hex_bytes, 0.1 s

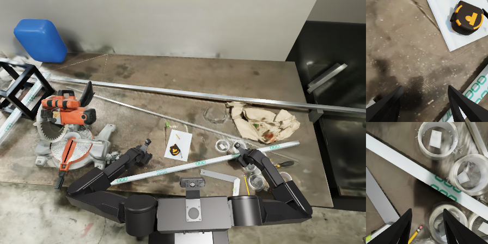R 340 1279 506, -25 92 30, 73 -2 69, 44. L -230 1286 536, 29 88 38, 81 -1 -58, 63. Camera 1385, 0 86 52, 100 1 0

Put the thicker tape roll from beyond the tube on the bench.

8428F281F7A181F8DC90772775579785A7E176A6E0
